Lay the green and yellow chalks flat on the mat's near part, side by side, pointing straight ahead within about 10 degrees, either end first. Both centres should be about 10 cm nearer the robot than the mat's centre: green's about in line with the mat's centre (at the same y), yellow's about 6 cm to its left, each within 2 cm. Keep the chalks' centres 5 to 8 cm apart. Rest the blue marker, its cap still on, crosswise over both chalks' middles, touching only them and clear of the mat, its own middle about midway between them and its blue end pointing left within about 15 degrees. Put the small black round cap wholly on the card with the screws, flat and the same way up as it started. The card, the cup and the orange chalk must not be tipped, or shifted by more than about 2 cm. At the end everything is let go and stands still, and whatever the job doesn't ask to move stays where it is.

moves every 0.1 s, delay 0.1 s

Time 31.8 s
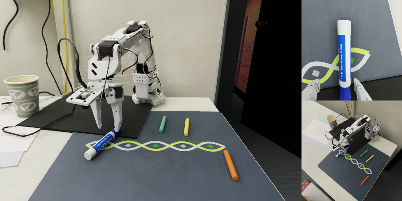C521 R475555354495597478406502534032

R497498500
R498498500
hold
hold
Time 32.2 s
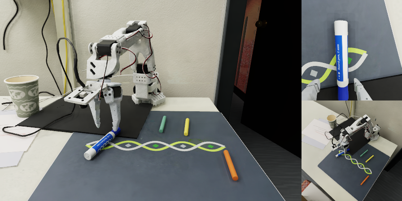C521 R474555355494597478406502535032

hold
R498507499500501500500
R497515497500503500500
R497518497
R499517499
R500514500
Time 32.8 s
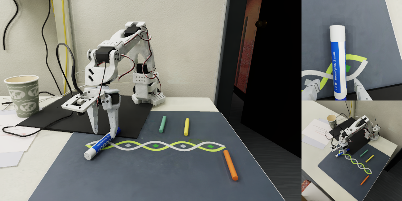C521 R473560353494597477407502536032

R500511501
R500509500
R500508500
R502505500500500500488
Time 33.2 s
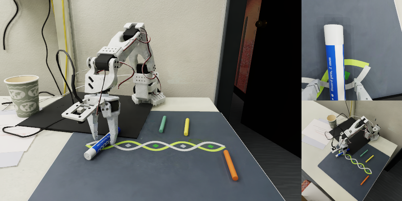C521 R473563353494597477407502536032

R503503500500500500488
R503502499500500500480
R503502499500500500486
R503501499500500500491
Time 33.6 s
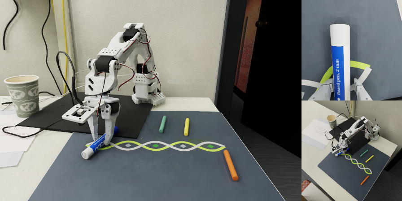C521 R473563353494597477407502536017

R503500500501500500493
R503495501501500500493
R502489502500500500493
R503482504
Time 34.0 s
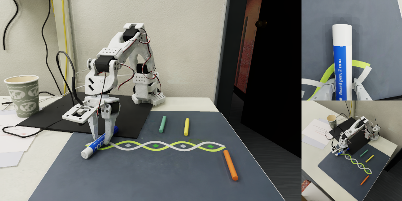C521 R473563354494598479407502536017

R503475503
R502483501
R501492498
R501498498
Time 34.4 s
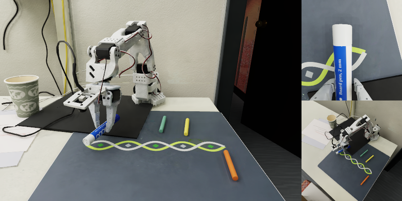C521 R474557355495598480407502536017

R501498498
R501498498
R502498498
R501498499
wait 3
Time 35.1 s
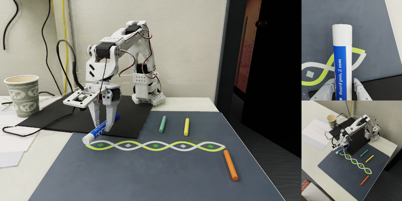C521 R474556355494598479407502536017

hold
R506500501501505498490
R513499502502510496490
R517499503504510495490
R516500504504510496490
R516501504504510496490
